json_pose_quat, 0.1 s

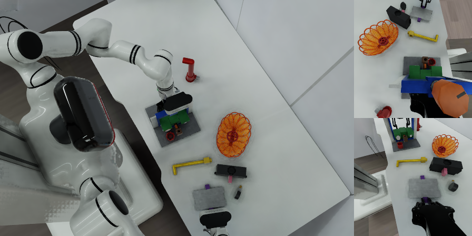R 252 -365 17, 17 44 -88, 93 -36 0, 16. L 306 45 64, -2 -15 -99, -100 10 0, 55. Camera 144 -314 1347, 13 24 -96, 87 -49 -1
{"right": {"position": [0.252, -0.365, 0.017], "rotation": [0.138, -0.800, -0.549, -0.199], "gripper": 0.016}, "left": {"position": [0.306, 0.045, 0.064], "rotation": [0.056, 0.670, -0.739, 0.048], "gripper": 0.055}}

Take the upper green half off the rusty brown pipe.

{"right": {"rotation": [0.138, -0.800, -0.548, -0.199], "gripper": 0.000}, "left": {"position": [0.304, 0.045, 0.067], "rotation": [0.055, 0.670, -0.739, 0.050], "gripper": 0.051}}
